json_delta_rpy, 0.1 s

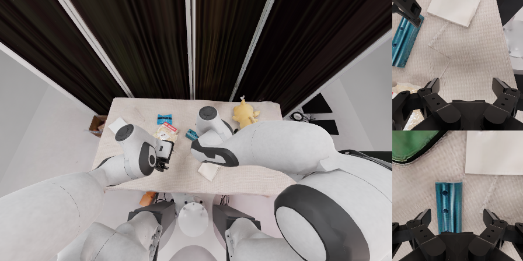R 453 -24 73, -1 1 -100, -87 49 1, 85. L 327 147 130, -5 -29 -96, -99 15 0, 85. Camera 183 1 873, 39 2 -92, 6 -100 0

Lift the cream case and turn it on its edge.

{"right": {"position": {"x": -15.5, "y": -14.2, "z": -0.3}, "rotation": {"roll": 0.8, "pitch": -0.1, "yaw": 0.0}}, "left": {"position": {"x": 2.1, "y": -8.7, "z": -4.0}, "rotation": {"roll": 0.3, "pitch": 0.1, "yaw": -0.8}, "grip": 0.98}}
